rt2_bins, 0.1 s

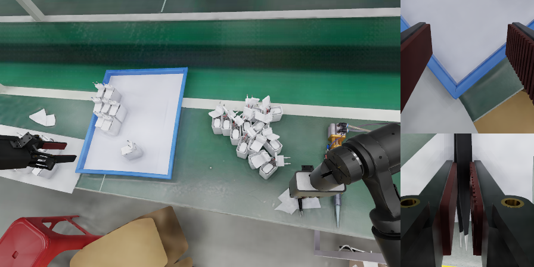R 487 -374 6, 6 1 -100, 13 -99 0, 8. L 491 314 141, 35 -24 -91, -58 -82 0, 51. Camera 330 -252 765, 37 24 -90, 17 -97 -18

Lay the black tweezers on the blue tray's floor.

0 129 128 130 129 128 128 255 128 128 128 128 128 128 97
